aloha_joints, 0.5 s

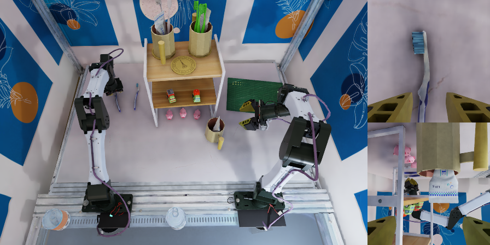R joints -16 98 74 -74 -57 80, 311 -256 176, 15 83 -54, -98 19 1, 62. L joints 4 150 138 -63 -2 -16, 562 355 36, 25 7 -97, 33 -94 2, 29. Camera -164 -7 960, 50 0 -87, -2 -100 -1
[0.077, 2.611, 2.409, -1.098, -0.042, -0.273, 0.32, -0.285, 1.715, 1.283, -1.283, -0.992, 1.398, 0.67]

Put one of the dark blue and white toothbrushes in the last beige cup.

[0.078, 2.668, 2.369, -1.055, -0.036, -0.271, 0.24, -0.285, 1.717, 1.283, -1.281, -0.992, 1.398, 0.66]
